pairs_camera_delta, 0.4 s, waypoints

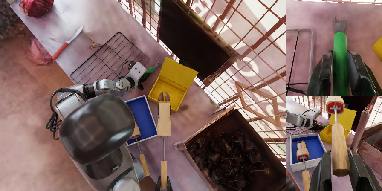R 62 252 621, 5 -91 42, 100 1 -10, 18. L 17 -99 907, 66 -43 62, 66 72 -20, 18. Camera 867, 0 -25 -97

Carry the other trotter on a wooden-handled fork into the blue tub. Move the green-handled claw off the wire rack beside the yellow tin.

R: position x=-9 y=+0 z=+89 rotation rx=-15.2 ry=-7.0 rz=-13.7 grip=-18 | L: position x=+4 y=+0 z=+0 rotation rx=+0.5 ry=+1.0 rz=+0.3 grip=-18
